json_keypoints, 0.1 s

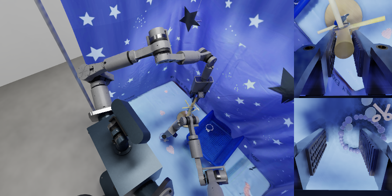R 289 98 20, -5 26 -96, -97 -25 -2, 39. L 501 108 268, 0 1 -100, -84 54 1, 19. Camera -81 -212 1117, 32 48 -82, 83 -56 0
{"right": {"points": [295.2, 67.3, 135.8, 317.8, 106.0, 20.6, 260.3, 90.9, 19.6]}, "left": {"points": [501.2, 106.7, 387.5, 484.5, 118.1, 267.7, 517.1, 97.4, 267.4]}}

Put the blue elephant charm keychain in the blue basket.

{"right": {"points": [295.0, 64.9, 143.5, 317.6, 103.7, 28.3, 259.9, 88.4, 27.3]}, "left": {"points": [501.1, 106.8, 387.6, 486.8, 116.8, 267.7, 514.4, 99.1, 267.4]}}
